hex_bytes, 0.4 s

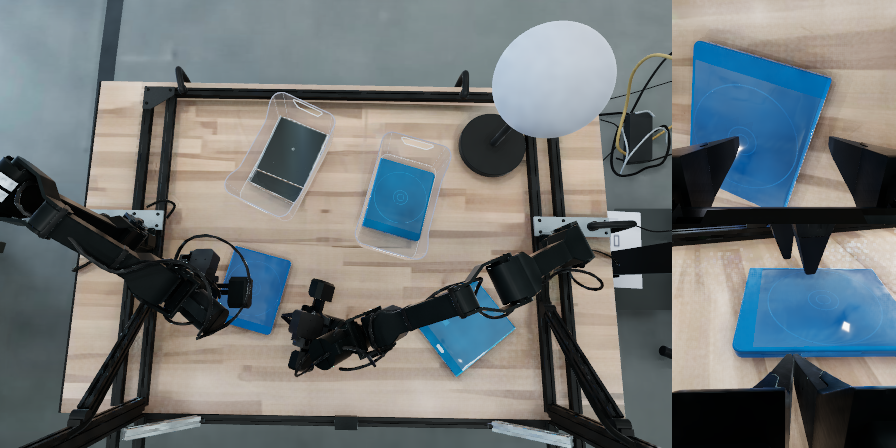R -106 982 -11, -81 54 22, 26 0 97, 0. L -240 973 36, 26 96 -2, -96 26 2, 79. Camera 1012, 0 98 20, 100 0 0

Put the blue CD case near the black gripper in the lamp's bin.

7567F98C180B76E80CFFF84072E8BD7FC7F980300D
